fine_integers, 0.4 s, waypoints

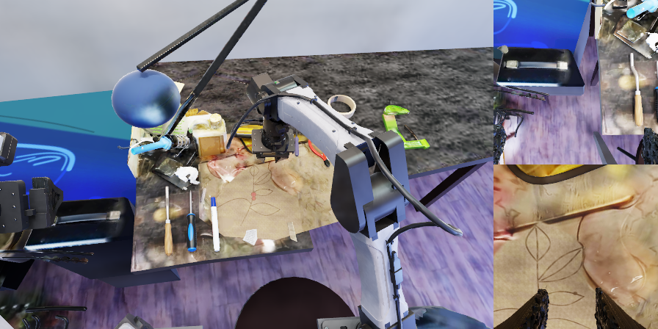R 418 -51 81, 7 2 -100, -3 -100 -2, 33. L 208 365 313, 58 6 -82, 5 -100 -4, 94. Camera -1 32 709, 54 -3 -84, -5 -100 0
41826,-5128,8117,-31157,511,-1073,3325,20850,36451,31283,-29409,-527,-9341,9400

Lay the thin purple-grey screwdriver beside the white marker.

49964,-14543,7993,-31099,1929,-1453,3350,20852,36439,31256,-29413,-524,-9326,9400
